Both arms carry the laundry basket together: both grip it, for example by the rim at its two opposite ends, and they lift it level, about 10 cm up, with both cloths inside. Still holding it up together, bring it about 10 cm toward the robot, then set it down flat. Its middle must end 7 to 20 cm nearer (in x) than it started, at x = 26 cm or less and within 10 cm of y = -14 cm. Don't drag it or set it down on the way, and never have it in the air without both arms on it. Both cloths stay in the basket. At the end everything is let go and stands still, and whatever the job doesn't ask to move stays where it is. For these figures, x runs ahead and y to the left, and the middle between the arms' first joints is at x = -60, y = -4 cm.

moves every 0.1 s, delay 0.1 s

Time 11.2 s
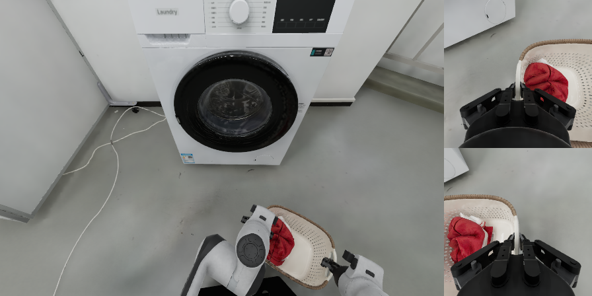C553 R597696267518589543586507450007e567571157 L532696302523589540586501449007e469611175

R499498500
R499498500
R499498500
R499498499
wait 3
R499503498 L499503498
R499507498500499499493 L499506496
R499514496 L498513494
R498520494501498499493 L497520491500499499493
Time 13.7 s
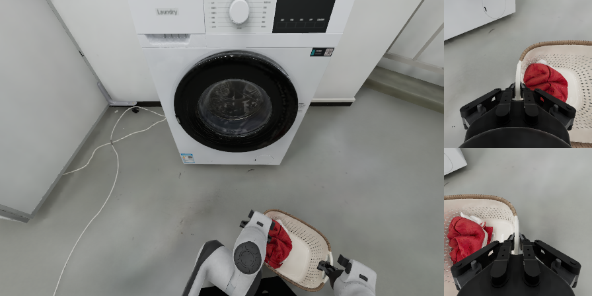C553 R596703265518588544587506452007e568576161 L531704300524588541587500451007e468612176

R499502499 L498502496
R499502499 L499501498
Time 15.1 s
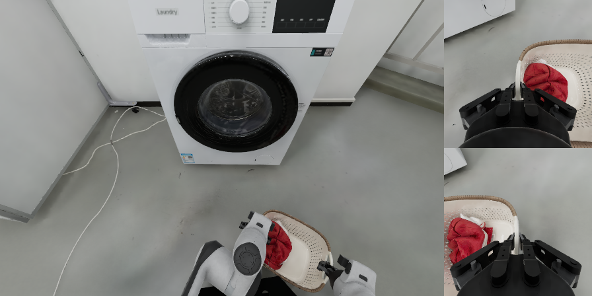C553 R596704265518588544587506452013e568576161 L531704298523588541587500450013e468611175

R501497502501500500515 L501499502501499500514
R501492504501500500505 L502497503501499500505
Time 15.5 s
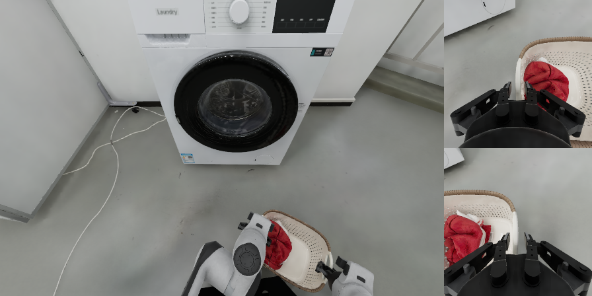C553 R596706264518589543587506452032e567577161 L530705298523589540587500451032e468611175

R501492503 L502497503
R501494501 L502498502
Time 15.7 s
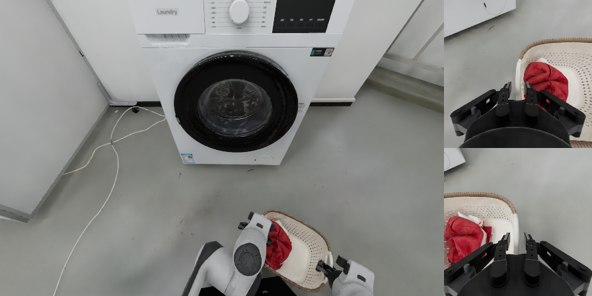C553 R596705265518588544587506452031e568576161 L530704298523589540587500451032e468611175

R500496499 L501500502
R500499498 L500501502
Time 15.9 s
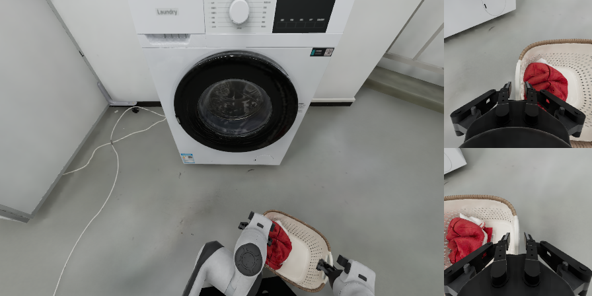C553 R596704265518588544587507452031e568576161 L531704298522589541587500451032e468611175

R499501497 L500501502
R499494495 L499493500
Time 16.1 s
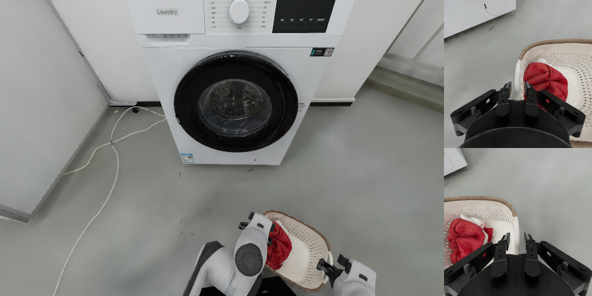C553 R596703265518588544587507452031e568576161 L531704298522589541587501451032e468611175

R498486493 L499485498
R496466488 L496465493
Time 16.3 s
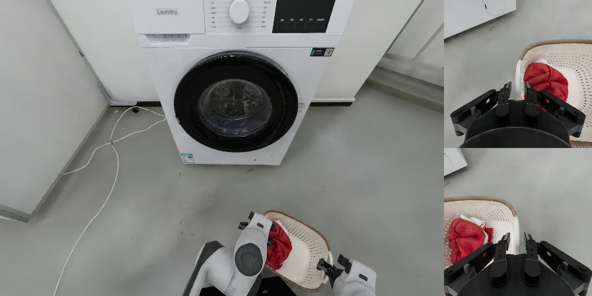C553 R596703266518588545587507452031e568575160 L531703298522588541587501451032e468610175

R494447483 L494448487
R494443480498500500539 L491444483499501500538
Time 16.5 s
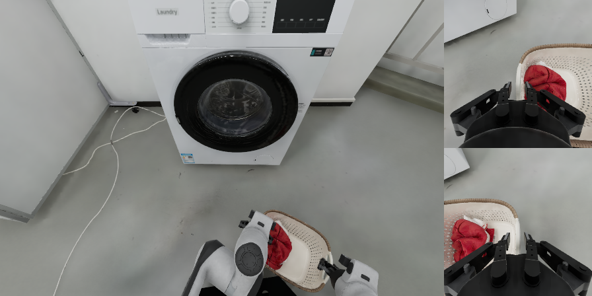C553 R596699266518587545588507452031e568573159 L531699299523588542587501451032e468608175

R492445478498501500539 L489448480498501500538
R493464480498501500535 L489467479497501500535
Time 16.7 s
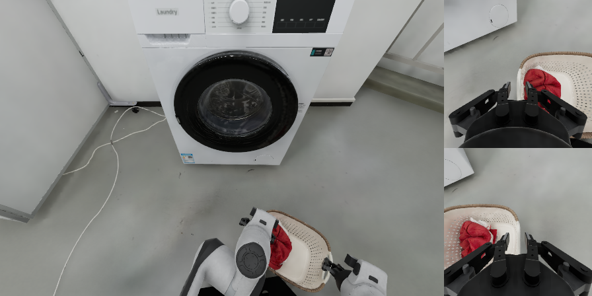C553 R596691265518587546588507453039e567568154 L531690299522587544587502451040e467602174

R495483483498501500526 L492486479496500499526
R497497487498501500517 L495500481495500499516
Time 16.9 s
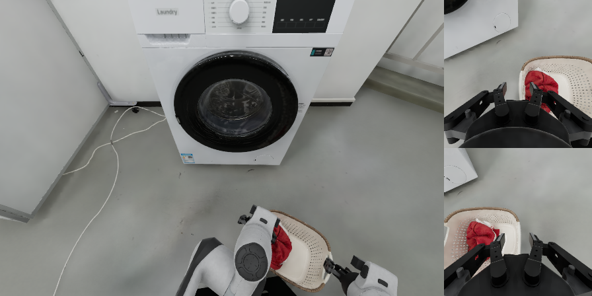C553 R595684263518587546588507453057e567563150 L529683299522587545587503451058e466596172

R499504491497501500508 L498507483495501499508
R500505494 L499507486496501498500
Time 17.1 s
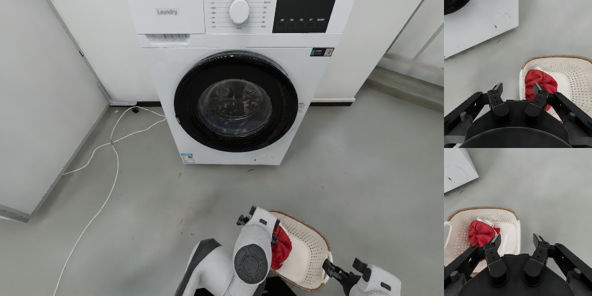C553 R595683261517587546588507453070e567562148 L529683297521587544587503451070e466594172

R499503496 L499504489497501498500
R499501497 L499501491497501498500
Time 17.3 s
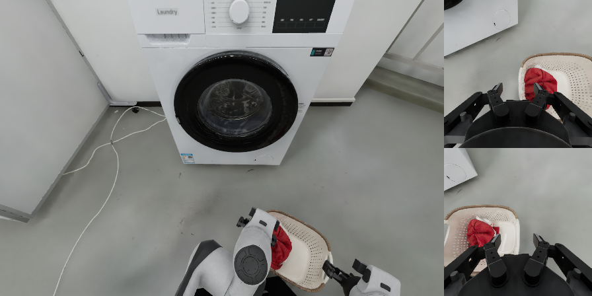C553 R595684261517588545588507452070e566562148 L528684296521588543587502451070e465594171

L500498495
L501497497
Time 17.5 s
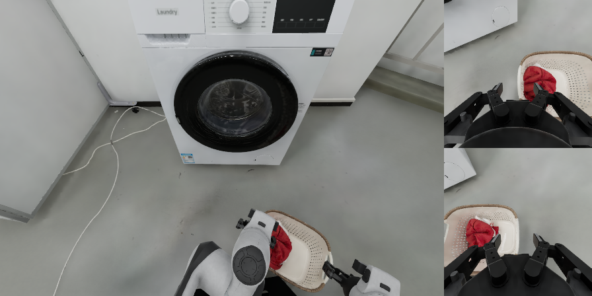C553 R595684260518588544588506452070e566562148 L528685295522588541588501452070e465593171

L501498499
hold
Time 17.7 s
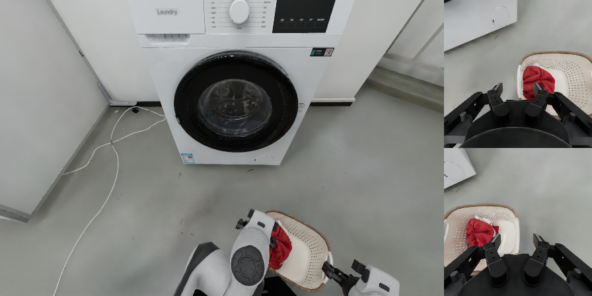C553 R594684260518588544587506452070e566562148 L528684294523588541587500451070e464592171

hold
hold
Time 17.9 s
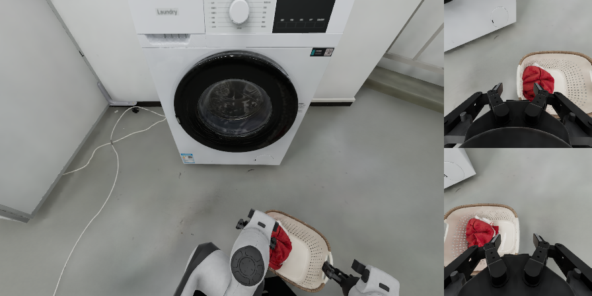C553 R594684260518588544587506452070e566562148 L528684294523588541587500451070e464592171

hold
hold
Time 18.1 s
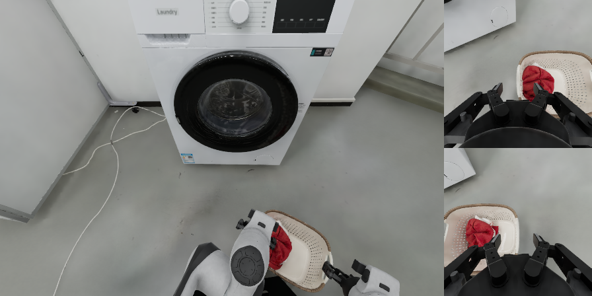C553 R594684260518588544587506452070e566562148 L528684294523588541587500450070e464592171

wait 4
L500501502
L501501502
L501500502
L501500502
L501500502
L501500502
L501500502
L501500502
L501501502
hold
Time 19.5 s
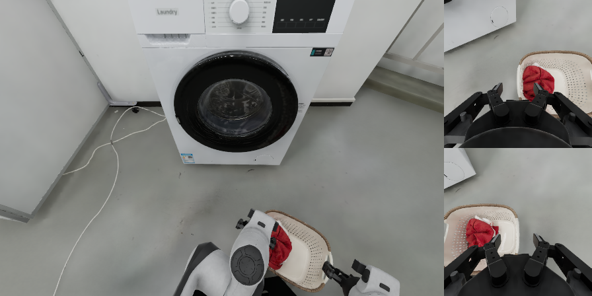C553 R594684260518588544587506452070e566562148 L528684294523588541587500450070e464592171

done
